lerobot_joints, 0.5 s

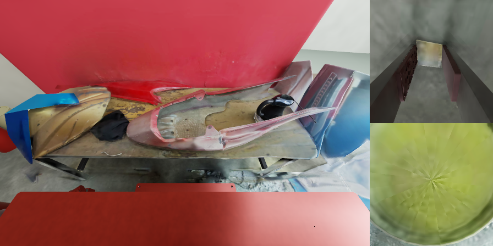R joints 69 -72 -50 -47 38 38 -6, 67 -647 -379, 10 -15 -98, -84 -55 0, 91. L joints -92 -69 118 -16 -67 20 -63, 190 621 -453, 0 1 -100, 99 17 0, 25. Torso joints 277. Base. Camera 114 0 594, 61 0 -79, 0 -100 0
{"right_j1.pos": 69.4, "right_j2.pos": -72.3, "right_j3.pos": -50.5, "right_j4.pos": -47.4, "right_j5.pos": 38.1, "right_j6.pos": 37.8, "right_j7.pos": -5.8, "right_grip.pos": 96, "left_j1.pos": -91.5, "left_j2.pos": -69.1, "left_j3.pos": 117.6, "left_j4.pos": -16.4, "left_j5.pos": -67.3, "left_j6.pos": 20.2, "left_j7.pos": -62.6, "left_grip.pos": 27, "t1.pos": 277.2, "forward.pos": 0.0, "left.pos": 0.0, "turn_left.pos": 0.0}

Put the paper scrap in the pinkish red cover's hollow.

{"right_j1.pos": 68.5, "right_j2.pos": -71.6, "right_j3.pos": -51.8, "right_j4.pos": -52.7, "right_j5.pos": 36.5, "right_j6.pos": 42.1, "right_j7.pos": -4.5, "right_grip.pos": 80, "left_j1.pos": -82.9, "left_j2.pos": -61.0, "left_j3.pos": 123.3, "left_j4.pos": -37.5, "left_j5.pos": -53.6, "left_j6.pos": 23.2, "left_j7.pos": -89.1, "left_grip.pos": 23, "t1.pos": 288.7, "forward.pos": 0.0, "left.pos": 0.0, "turn_left.pos": 0.0}
